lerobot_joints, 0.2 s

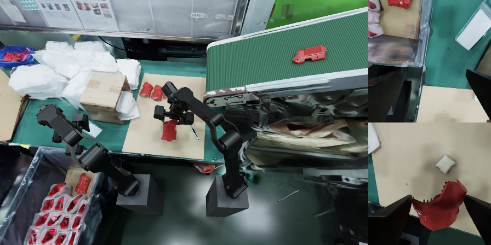R joints 39 111 93 -58 -13 42, 302 65 111, 4 32 -95, -1 -95 -32, 67. L joints 53 94 78 -74 6 -42, 191 449 130, 9 -6 -99, 99 7 8, 86. Camera -168 -30 934, 49 3 -87, 3 -100 -2
{"right_j1.pos": 39.1, "right_j2.pos": 110.9, "right_j3.pos": 92.6, "right_j4.pos": -58.1, "right_j5.pos": -12.7, "right_j6.pos": 41.7, "right_grip.pos": 78, "left_j1.pos": 52.6, "left_j2.pos": 93.8, "left_j3.pos": 78.5, "left_j4.pos": -74.4, "left_j5.pos": 6.0, "left_j6.pos": -41.7, "left_grip.pos": 100}

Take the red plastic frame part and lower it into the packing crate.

{"right_j1.pos": 39.4, "right_j2.pos": 111.0, "right_j3.pos": 92.9, "right_j4.pos": -59.7, "right_j5.pos": -16.0, "right_j6.pos": 67.4, "right_grip.pos": 55, "left_j1.pos": 45.3, "left_j2.pos": 90.5, "left_j3.pos": 77.1, "left_j4.pos": -75.9, "left_j5.pos": 6.8, "left_j6.pos": -28.9, "left_grip.pos": 100}
